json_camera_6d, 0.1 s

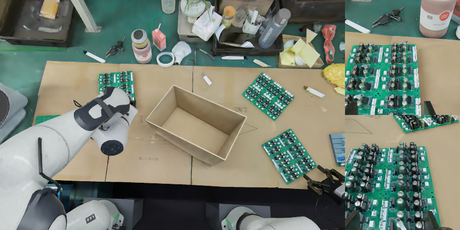R 621 251 996, -39 -49 78, 88 -44 16, 77. L -231 -65 997, -11 -48 87, 99 -11 6, 78. Camera 1073, 0 -29 -96
{"right": {"position": [0.621, 0.251, 0.996], "rotation": [-0.266, -0.750, -0.605, 0.883, -0.442, 0.160], "gripper": 0.077}, "left": {"position": [-0.231, -0.065, 0.997], "rotation": [-0.069, -0.868, -0.491, 0.991, -0.114, 0.063], "gripper": 0.078}}

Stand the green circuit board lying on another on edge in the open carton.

{"right": {"position": [0.624, 0.244, 0.997], "rotation": [-0.275, -0.728, -0.627, 0.883, -0.450, 0.135], "gripper": 0.078}, "left": {"position": [-0.228, -0.057, 1.031], "rotation": [-0.071, -0.856, -0.513, 0.995, -0.098, 0.026], "gripper": 0.078}}
